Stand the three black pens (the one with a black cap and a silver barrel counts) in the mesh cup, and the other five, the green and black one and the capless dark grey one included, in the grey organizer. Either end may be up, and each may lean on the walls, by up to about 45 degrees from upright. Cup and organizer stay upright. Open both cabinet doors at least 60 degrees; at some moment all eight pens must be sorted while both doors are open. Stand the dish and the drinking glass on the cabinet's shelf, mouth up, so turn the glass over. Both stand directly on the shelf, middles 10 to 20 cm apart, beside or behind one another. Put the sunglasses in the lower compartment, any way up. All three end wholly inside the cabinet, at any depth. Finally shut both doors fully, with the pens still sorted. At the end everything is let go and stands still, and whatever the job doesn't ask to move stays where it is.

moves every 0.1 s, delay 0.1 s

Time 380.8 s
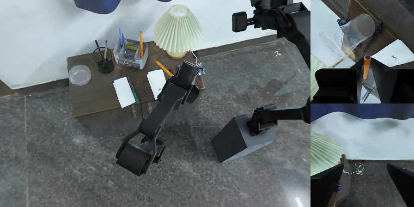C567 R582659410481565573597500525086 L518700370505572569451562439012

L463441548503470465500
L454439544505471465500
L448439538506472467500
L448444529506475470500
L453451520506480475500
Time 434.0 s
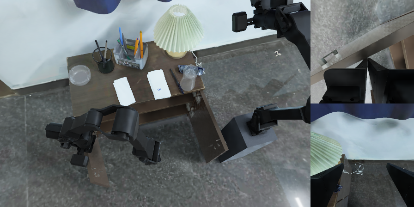C567 R582659410481565573597500525086 L428736303500600499517501599000

L487500494500496500500
L488500495
L491500496500498501500
L500496499
L506491501
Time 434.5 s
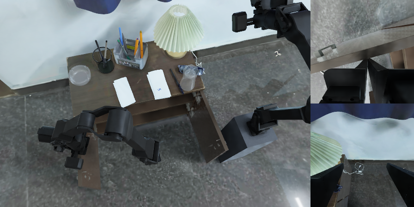C567 R582659410481565573597500525086 L423736301500600499513501599000

L507489501
L505488501
L504487501
L502485501
L502485500
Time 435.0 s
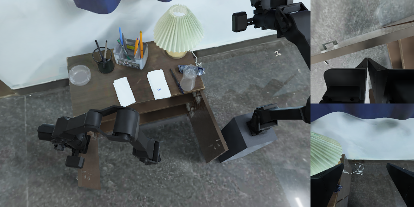C567 R582659410481565573597500525086 L426730301500600499513501599000

L502487500
L501494500
L500498500
hold
hold
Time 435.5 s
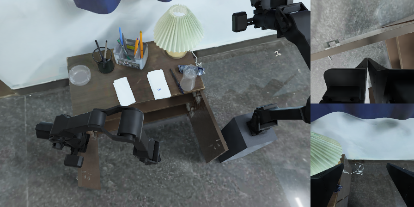C567 R582659410481565573597500525086 L426727301500600499513501599000

L499500502500503501500
L498500504500508506500
L497499508500516512500
L496498511499523517500
L494495514498528521500
L495493515497531524500
L496492516495532526500
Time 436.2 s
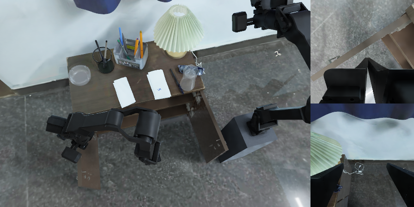C567 R582659410481565573597500525086 L425725307470595504549511586000

L498491516493530526500
L499489515493527525500
L501490512494522522500
L502491509494516517500
L502495506496510511500
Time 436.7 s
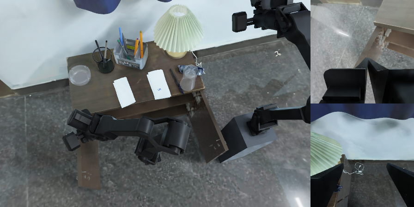C567 R582659410481565573597500525086 L425721313441580514570541559000

L501498502499504505500
hold
hold
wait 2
L500500500486515503500
L500500500473531507500
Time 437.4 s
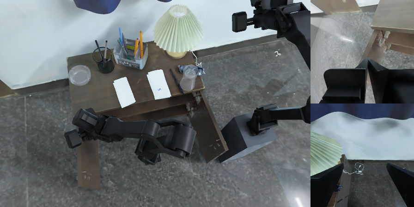C567 R582659410481565573597500525086 L426720314437576517572550548000

L500499501466540509500
L500500500466539510500
L500500500467538510500
L500500500467539509500
L499500500466539509500
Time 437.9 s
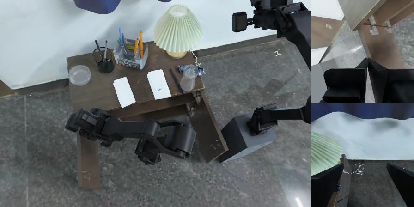C567 R582659410481565573597500525086 L426720313437575517565564460000

L499499500466539510500
L500500500480523506500
L500500500493508502500
hold
hold
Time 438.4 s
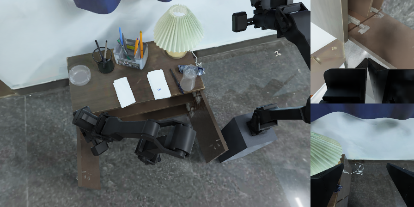C567 R582659410481565573597500525086 L426721313437575518540552424000

hold
L496497505499503501500
L485491520496511504500
L472483541493522508500
L463479561490531513500
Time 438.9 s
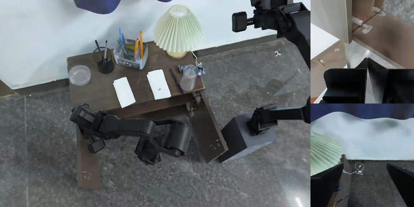C567 R582659410481565573597500525086 L421718320436573523526549417000

L461480578488537516500
L465485589488538518500
L473490592489537518500
L483496586490533517500
L490500570492526515500
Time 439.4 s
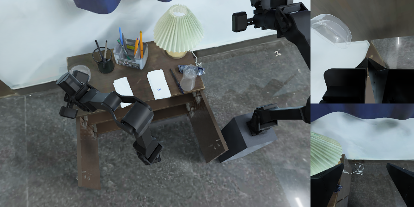C567 R582659410481565573597500525086 L405713361441563551458530414000

L496502544495515510500
L499501518499506504500
L499500503
hold
hold
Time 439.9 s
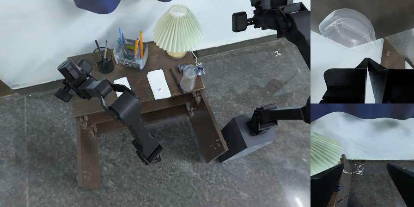C567 R582659410481565573597500525086 L403713372443560556445523420000

hold
hold
L501501500499500500530
L500500500500500500530
L500500500500500500521
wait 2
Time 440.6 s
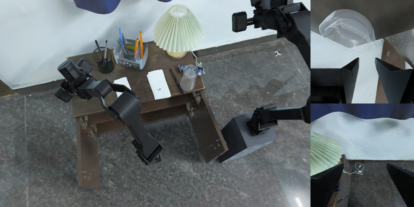C567 R582659410481565573597500525086 L403714372443560556444523420031

hold
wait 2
L499504500500498500500
L498510500500496500500
L499514500500497500500
L500513500
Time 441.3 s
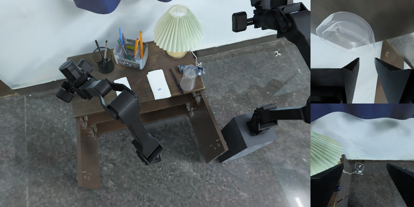C567 R582659410481565573597500525086 L403717372441560554447522418030

L500509500
L500507500
L501509500
L500509500
L500508500
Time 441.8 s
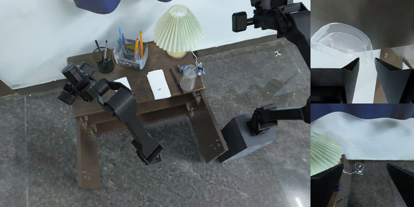C567 R582659410481565573597500525086 L403721372441560554447522418030

L500507500
L500504500
hold
L501501500500500500470
L501501500500500500470
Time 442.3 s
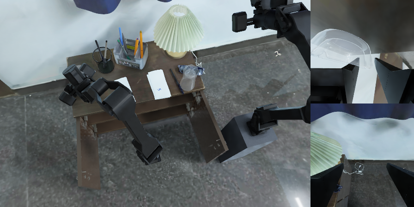C567 R582659410481565573597500525086 L403723372441560554447522418016

L500500500500500500484
L500500500500500500491
L500499500500499500491
L500500500500500500491
L500497500
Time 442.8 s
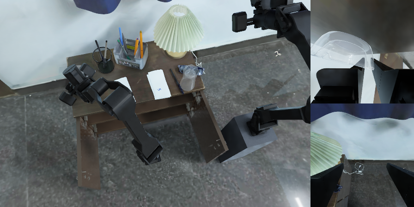C567 R582659410481565573597500525086 L403723372441560554447522418010

L500496500
L500491500
L499487500
L499484501
L500483501
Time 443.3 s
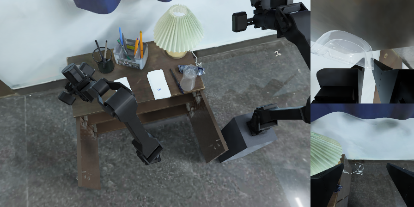C567 R582659410481565573597500525086 L403720372441561554447522418010

L500489501
L500495501
L500498501
L500498502
hold
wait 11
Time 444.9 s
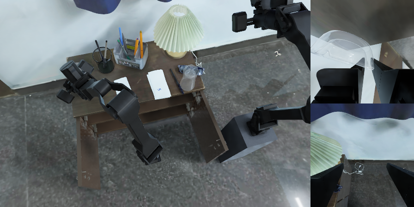C567 R582659410481565573597500525086 L403717372441560554447522418010

L501499494500499499491
L502497479499496499491
L504496460498493498491
L509495442497490496491
L516497429497488495491
L524502423496486495491
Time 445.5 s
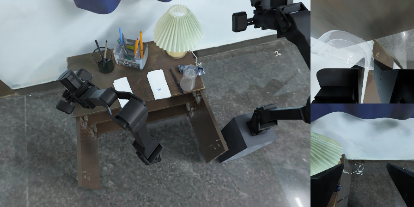C567 R582659410481565573597500525086 L407714351437564544459521411010

L531508422496485494491
L537514427497485494491
L540519433498486494491
L539522444498487494491
L534521456498489495491
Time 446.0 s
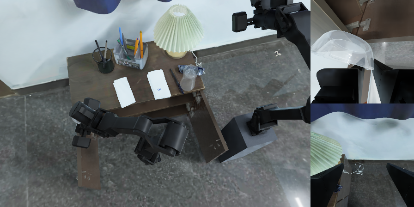C567 R582659410481565573597500525086 L424719316435572525485520403010

L527518469499492497491
L517513481499495498491
L507505494
L502501499
hold
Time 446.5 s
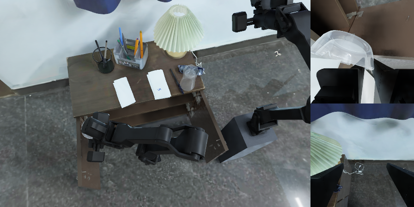C567 R582659410481565573597500525086 L432723308435574519492519402010

hold
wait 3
L500503501
L499508502497501499491
L498515504494503499491
L499521505492505499491
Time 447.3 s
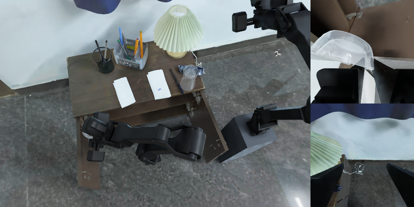C567 R582659410481565573597500525086 L432725308436575518492517402010

L500526507490506499491
L503531507488507499491
L505532506486509500491
L509533504485509499491
L511531503485509500491
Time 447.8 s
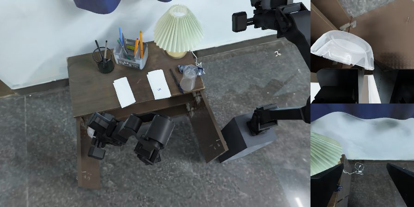C567 R582659410481565573597500525086 L433740311439579510477495403010

L514528501486509500491
L514524500487509501491
L513520498488508501491
L512515497490507501491
L510510496492505500491
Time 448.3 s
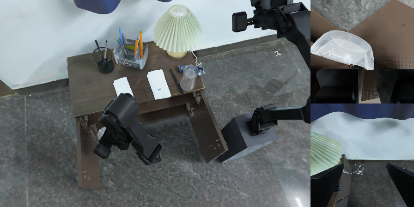C567 R582659410481565573597500525086 L439751311439579503465476410010

L506506498495503500491
L503503498
hold
hold
hold
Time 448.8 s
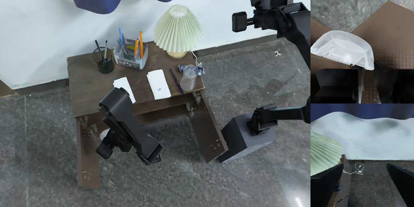C567 R582659410481565573597500525086 L441753310439579500461470413010

hold
L499501504501501500491
L496504515505504499491
L492507531511507498491
L489510546517511498491
L489511555520514498491
L491511559522516498491
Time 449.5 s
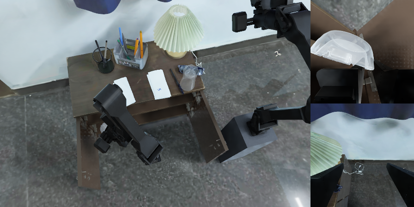C567 R582659410481565573597500525086 L438757323442579520451486414010

L496510559522518498491
L499508555521519498491
L503508548519518498491
L506506539516516499491
L507504529512512500491
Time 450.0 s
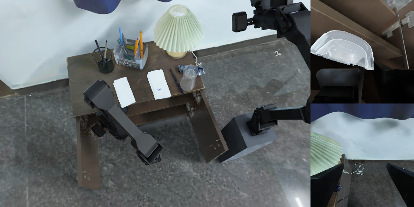C567 R582659410481565573597500525086 L437763349458567561428516432010

L505502517507508500491
L502500507503503500491
hold
hold
hold
